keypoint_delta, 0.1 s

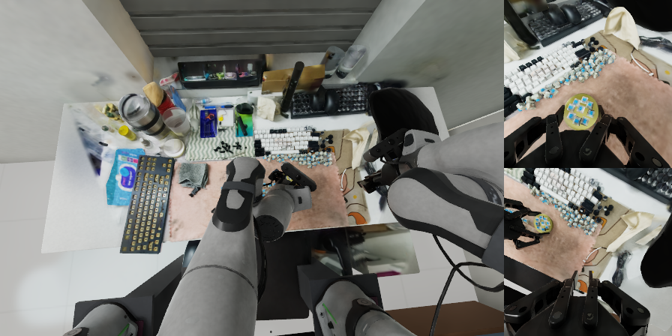R 386 564 83, 0 100 -1, 85 1 52, 27. L 179 703 113, 38 81 45, 78 -1 -63, 71. Camera 714, 4 98 21, 100 -4 0

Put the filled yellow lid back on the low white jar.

R500500500503500502496500498 L499500498469501525531499475
